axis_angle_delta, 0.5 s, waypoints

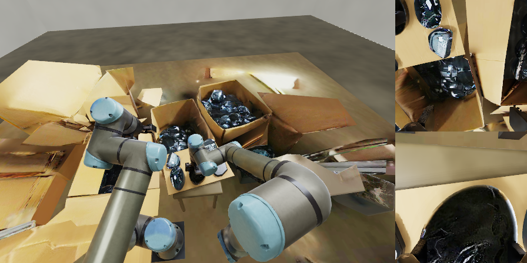R 330 36 420, 0 -1 -100, -6 100 -1, 87. L 377 281 763, 49 -1 -87, 1 100 0, 87. Camera -123 53 1306, 66 -4 -75, -9 -100 -3

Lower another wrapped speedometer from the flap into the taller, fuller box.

right position: -0.1 0.0 -2.1; rotation: -0.22 0.90 -0.37 0.2; gripper: 8.8
left gripper: 8.8
